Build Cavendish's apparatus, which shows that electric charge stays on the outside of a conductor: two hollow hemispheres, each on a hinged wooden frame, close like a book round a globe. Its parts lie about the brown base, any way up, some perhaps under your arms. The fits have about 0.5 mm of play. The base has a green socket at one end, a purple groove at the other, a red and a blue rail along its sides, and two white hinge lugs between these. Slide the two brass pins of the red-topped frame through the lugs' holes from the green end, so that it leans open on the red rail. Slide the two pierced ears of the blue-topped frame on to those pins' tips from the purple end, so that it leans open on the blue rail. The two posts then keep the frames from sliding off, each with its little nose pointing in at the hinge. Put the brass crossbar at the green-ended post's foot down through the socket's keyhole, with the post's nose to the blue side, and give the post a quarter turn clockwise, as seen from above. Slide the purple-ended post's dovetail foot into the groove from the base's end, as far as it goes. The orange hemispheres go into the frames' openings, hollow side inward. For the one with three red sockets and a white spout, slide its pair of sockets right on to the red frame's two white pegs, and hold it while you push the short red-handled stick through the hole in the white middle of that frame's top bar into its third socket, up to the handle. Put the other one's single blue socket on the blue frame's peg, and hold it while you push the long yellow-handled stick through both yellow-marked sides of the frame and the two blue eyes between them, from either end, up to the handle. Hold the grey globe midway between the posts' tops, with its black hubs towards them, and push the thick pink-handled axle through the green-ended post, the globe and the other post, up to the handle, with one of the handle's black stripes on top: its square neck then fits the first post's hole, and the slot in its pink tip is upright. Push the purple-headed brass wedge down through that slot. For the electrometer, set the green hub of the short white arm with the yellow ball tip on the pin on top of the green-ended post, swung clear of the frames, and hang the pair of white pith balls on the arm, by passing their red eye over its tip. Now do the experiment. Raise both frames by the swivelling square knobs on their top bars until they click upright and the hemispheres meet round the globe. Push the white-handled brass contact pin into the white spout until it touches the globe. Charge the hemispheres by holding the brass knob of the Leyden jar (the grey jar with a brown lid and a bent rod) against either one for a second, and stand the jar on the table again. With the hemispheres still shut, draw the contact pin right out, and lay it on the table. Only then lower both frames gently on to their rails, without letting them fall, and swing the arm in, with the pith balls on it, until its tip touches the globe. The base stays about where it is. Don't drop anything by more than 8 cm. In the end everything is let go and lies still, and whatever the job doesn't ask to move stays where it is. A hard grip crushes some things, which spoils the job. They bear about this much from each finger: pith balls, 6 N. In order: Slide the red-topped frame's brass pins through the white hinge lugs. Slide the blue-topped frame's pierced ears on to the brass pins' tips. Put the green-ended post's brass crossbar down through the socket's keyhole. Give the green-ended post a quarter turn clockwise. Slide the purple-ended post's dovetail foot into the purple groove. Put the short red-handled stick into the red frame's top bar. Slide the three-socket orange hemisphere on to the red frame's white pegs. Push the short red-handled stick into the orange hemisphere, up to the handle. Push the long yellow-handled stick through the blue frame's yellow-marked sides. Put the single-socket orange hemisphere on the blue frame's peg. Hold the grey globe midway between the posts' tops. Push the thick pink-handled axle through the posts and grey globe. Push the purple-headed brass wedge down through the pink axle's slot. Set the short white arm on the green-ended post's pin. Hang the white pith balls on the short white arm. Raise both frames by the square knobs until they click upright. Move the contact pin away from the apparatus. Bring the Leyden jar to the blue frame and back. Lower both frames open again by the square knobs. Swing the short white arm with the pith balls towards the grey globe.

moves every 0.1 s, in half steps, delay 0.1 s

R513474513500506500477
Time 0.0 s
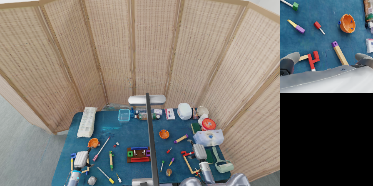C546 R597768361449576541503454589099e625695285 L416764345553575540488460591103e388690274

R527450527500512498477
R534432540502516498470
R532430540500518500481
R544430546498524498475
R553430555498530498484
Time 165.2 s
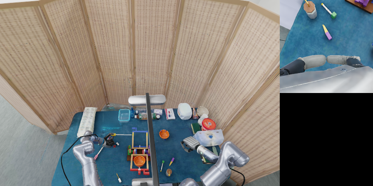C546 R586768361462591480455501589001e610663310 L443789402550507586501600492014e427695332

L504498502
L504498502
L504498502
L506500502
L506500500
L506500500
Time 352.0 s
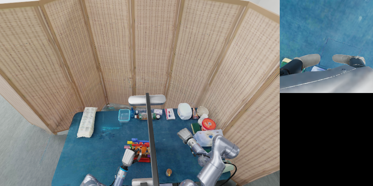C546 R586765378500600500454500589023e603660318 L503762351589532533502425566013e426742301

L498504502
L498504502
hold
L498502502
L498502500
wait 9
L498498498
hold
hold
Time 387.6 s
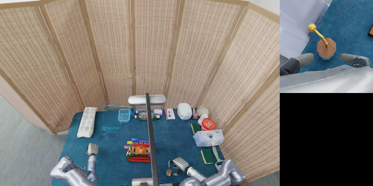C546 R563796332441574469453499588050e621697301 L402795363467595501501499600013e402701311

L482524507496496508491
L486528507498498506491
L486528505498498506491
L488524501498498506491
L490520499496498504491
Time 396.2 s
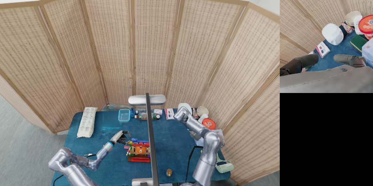C546 R597727383519546587572554456028e586652324 L483750372597526495505502600025e405681315

R431512480497512522500
R433512481497512520500
R429512480497510520500
R425512480495510522500
R453508488497506514500
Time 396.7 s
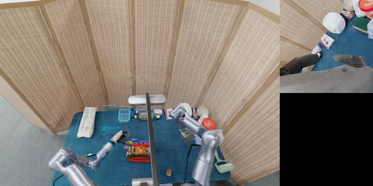C546 R580730379519552583557563447028e583653326 L483750372597526495505502600025e405681315

R455508488497506514500
R441510483497508518500
R423512480497510522500
R453506488497506512500
R452508490497504514500e497512510
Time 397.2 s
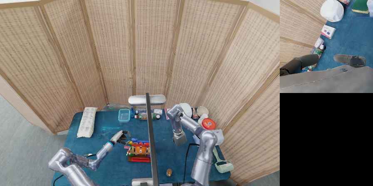C546 R569732375519556581545568442028e582654328 L483750372597526495505502600025e405681315

R441510483497508518500e499514510
R425514478495510522500
R453510486497504512500
R455510488497504512500
R441512483495508516500
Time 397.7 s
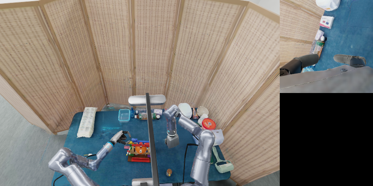C546 R557735371518560578532571438028e581657330 L483750372597526495505502600025e405681315

R425516478495508522500
R453510488497504514500
R455512488497502512500
R443516483495506516500
R427520476495506520500
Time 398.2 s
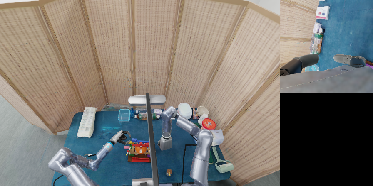C546 R541739366513566574517572433028e579659331 L483750372597526495505502600025e405681315

R455512486497502512500
R457512486495502512500
R445516481495504516500
R437518479495504518500
R455514486495502512500e499522510
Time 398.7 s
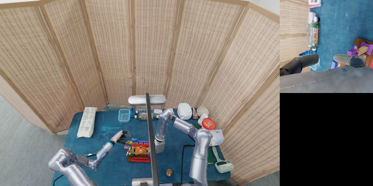C546 R529742362508569572507571430028e578662333 L483750372597526495505502600025e405681315

R465512488495502510500e499522510
R468510490497502510500
R472508491498502508500
R476506493498502506500
R480504493498502506500
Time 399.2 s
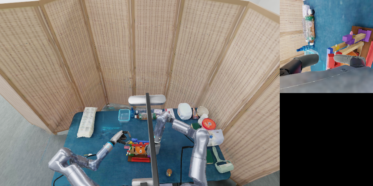C546 R522745360505572569500569428028e578665335 L483750372597526495505502600025e405681315

R480502495
R482504493500500504500
R484504495500500504500
R484502495500500506500
R488502497
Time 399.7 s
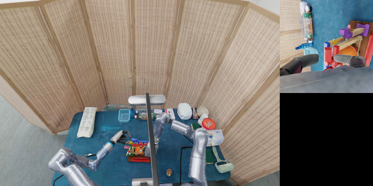C546 R519746359503572569498569428028e577666335 L483750372597526495505502600025e405681315

R492500498
hold
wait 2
R498508506 L512502499
R499514512 L520506499
R501516516 L524504497
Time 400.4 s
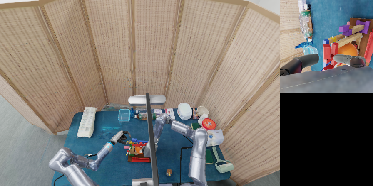C546 R517748360502572569497569428028e577668336 L485751372596526495505502600025e406682316

R503510510 L514502499
R504508508 L512500499
R503510510 L514502499
R503512510 L518502499
R504512508 L514502499
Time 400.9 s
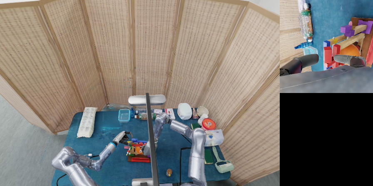C546 R518750362502572569497569428028e576669337 L488751372596526495505502600025e407684318

R504510508 L512500499
R504508508 L510502499
R504506504498502498485 L508500498498500500484
R504502500498500498485 L504500500498498500484
R502500500500500500495 L502498500500500500492
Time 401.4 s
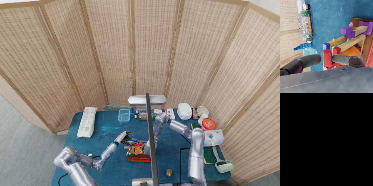C546 R518751363503573568497568427015e576671337 L490752372596526495504503600019e408685319

hold
hold
hold
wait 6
R499504476 L501504522496500500500
R496506452498500500500 L502508546492500502500
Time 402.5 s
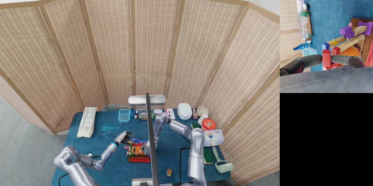C546 R518751362503572569496569428015e576670337 L490752373597525494505504600018e409684320

R496512430494498500500 L501516564490500503500
R496516426494498500500 L501520568488500501500
R499508440 L499518552492500502500
R501510440496498502500 L501524550492500502500
R497522432494500502500 L501530558488500501500
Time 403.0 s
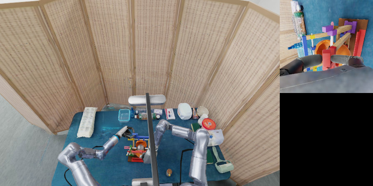C546 R518755346504574567496567426015e581669335 L491757388596525491506515599018e414684324

R493524442494498502500 L497524552492498502500
R493530446494498502500 L497528550492498502500
R493538440 L499536556490498501500
R501530446 L498530548494500502500
R509528448496498502500e514522503 L498534544492500500500
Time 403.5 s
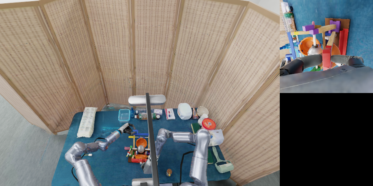C546 R517761334503576565496565424015e582670335 L491764398596525488506523597018e418690327

R511536440494498500500e512530505 L497544550490498499500
R507536442492498500500 L496538544494498502500
R505538448492498500500 L496534538496498502500
R506544454492498500500 L496534534494498502500
R508544458492498500500 L499536528496502504500
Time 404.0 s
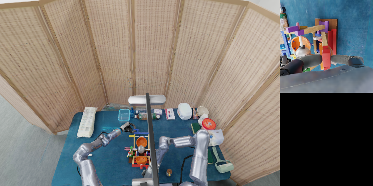C546 R519770325502577563495563423015e584675336 L492775406596523486506533594018e424700330

R508532466494500498500 L499528516
R507528472494500498500 L500526506500502502500
R507526474494498498500 L502522504
R507522476 L502520504498500502500
R507518480 L502518502
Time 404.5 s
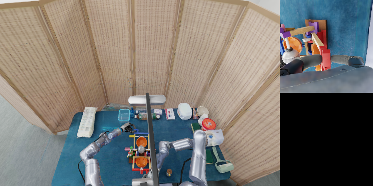C546 R519776321502579562495562421015e583679337 L492781409596524485506534594018e432704332

R507518480 L504516502496500502500
R505512482 L502512500
R505512484 L504512500
R505514482 L502516500498502500500
R505514482 L502514500
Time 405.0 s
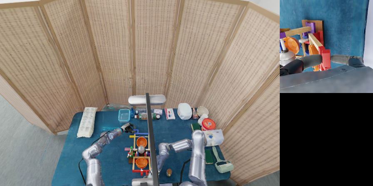C546 R519779320502579562495562421015e582681338 L492784410596523485506537593018e435706333

R507510486 L502510498
R507506488 L502508498
R507504488 L502508496
R507504488 L500508496
R507504488 L500508496
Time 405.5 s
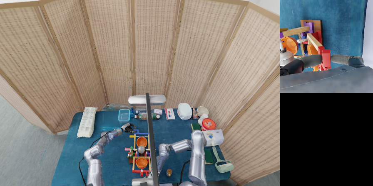C546 R519780319502579562495562421015e582682338 L492784410596523484507536593018e437707333

R507504488 L500508496
R505502490 L500508496
R505502490 L500508498
R505508486 L500508498
R505512484502500498500 L500508496
R505514484506500498500 L500508496
R505514486506496498500 L500508498
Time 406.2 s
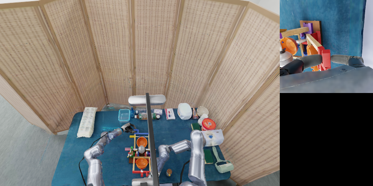C546 R520782319503577564494564423015e581682338 L492784410596523484507536593018e437707333

R503514486506496498500 L498506498
R503514486506498498500 L498506498
R503510488 L498506498
R501504490 L498506498
R501504490 L498506498
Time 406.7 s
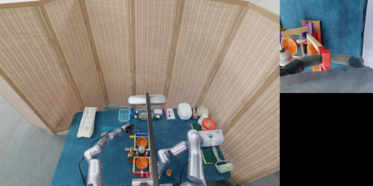C546 R520784318503574567496568426014e578682339 L492784409596523484507536593017e437707333

R503504490 L498506500
R503504490 L498506500
R503504490 L498506498
R503504490 L498506498
R503504490 L498506500
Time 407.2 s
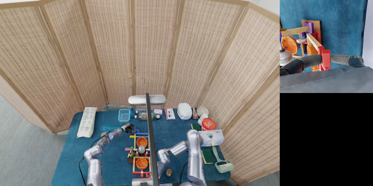C546 R520784318502574568496568426014e578682339 L492785409596523484507536593017e437707333

R503504490 L498506500
R501502490 L498506498
R501500490 L498506498
R501500490 L498506500
R501500490 L498506500
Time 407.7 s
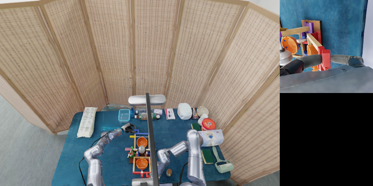C546 R520784318502574568496568426014e578682339 L492785409596523484507536593017e437707333

R501500490 L498506498
R503500490 L498506498
R503500490 L498504500
R501500490 L498504500
R501502490 L498506498
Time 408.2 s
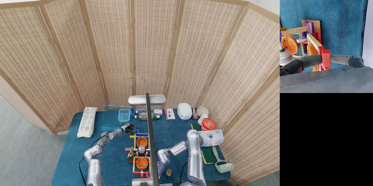C546 R520784318502574568496568426014e577682339 L492785409596523484507536593017e437707333

R501502490 L498506498
R501500490 L496504500
R500500492 L494504500
R500500494 L490504501
R498500496498498500500 L486504501500496502500
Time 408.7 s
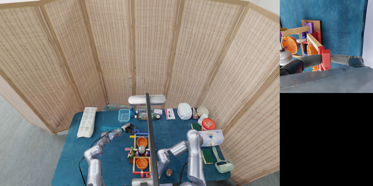C546 R520784318502574567496567426014e577682339 L492785409596523484507537593017e437707333

R498500498 L482504503
R496500500498496500500 L480504505498494500500
R494500504 L476504509
R494500506500496502500 L474504509500494502500
R492500508 L471504511500492504500
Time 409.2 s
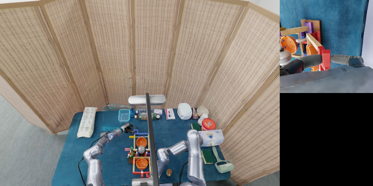C546 R520784318500574567499567426014e578682339 L490785409596523485506537593017e436707332

R492500508500496502500 L469504512500490502500
R492500508 L473504511500494502500
R492500508 L475504511500492502500
R492500506 L475504511502494504500
R492500508500498502500 L473504511498492502500
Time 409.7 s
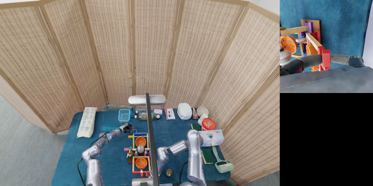C546 R519784319499575567500567425014e578682339 L488785410597523487504536593016e434707332

R492500508 L471504511500492502500
R492500508 L473504511502494504500
R492500506500498502500 L476504509500494502500
R492500504 L480504509
R494500504 L482504509
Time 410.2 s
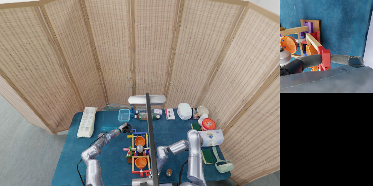C546 R519784321498575566502566425014e578682339 L486785410597522489502537593016e433707332

R494500502 L484504507
R494500502 L484504507
R494500502 L484504507
R494500502 L484504507
R494500502 L484504507
R494500502 L484504507
R494500502502500502519 L484504507500496502520
R494500502502500502519 L484504507500496502520
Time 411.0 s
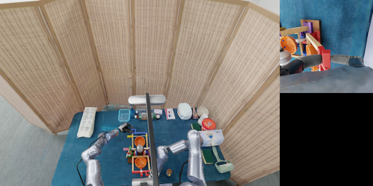C546 R519784321498575567501567425017e578683339 L486785411597523489502537593019e433707332

R494500500500500502511 L488504505500496502510
R494498500500500500505
R496498502
hold
hold
